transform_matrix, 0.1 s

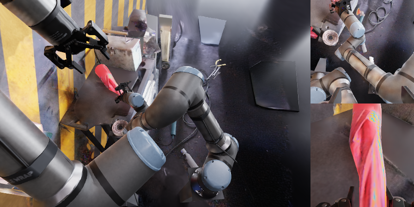R 579 222 947, 63 44 -64, 57 -82 0, 45. L 241 163 1530, 11 -33 -94, 19 -92 34, 87. Camera -126 5 1850, 57 -2 -82, -6 -100 -2
right matrix: 0.529 0.567 0.631 0.579 0.362 -0.824 0.436 0.222 0.767 -0.002 -0.641 0.947; gripper: 0.045
left matrix: 0.976 0.192 0.106 0.241 0.216 -0.920 -0.327 0.163 0.035 0.343 -0.939 1.530; gripper: 0.087

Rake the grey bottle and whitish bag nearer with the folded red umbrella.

right matrix: 0.529 0.567 0.631 0.579 0.363 -0.824 0.436 0.222 0.767 -0.002 -0.642 0.947; gripper: 0.013
left matrix: 0.976 0.192 0.106 0.241 0.217 -0.920 -0.327 0.163 0.035 0.342 -0.939 1.530
